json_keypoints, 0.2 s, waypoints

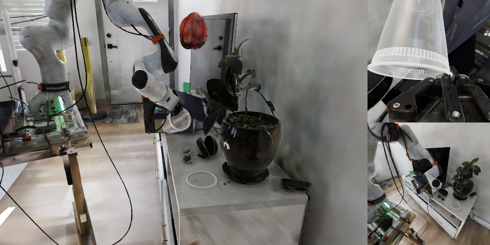R 512 -272 191, 69 48 -55, 20 60 77, 7. Camera -1 -1367 567, 41 84 -35, 90 -44 0
{"arm": {"points": [429.8, -329.3, 256.4, 509.5, -280.1, 180.1, 514.9, -263.6, 201.3]}}

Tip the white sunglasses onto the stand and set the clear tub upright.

{"arm": {"points": [430.1, -294.4, 269.8, 512.7, -249.6, 194.5, 508.3, -232.0, 202.9]}}
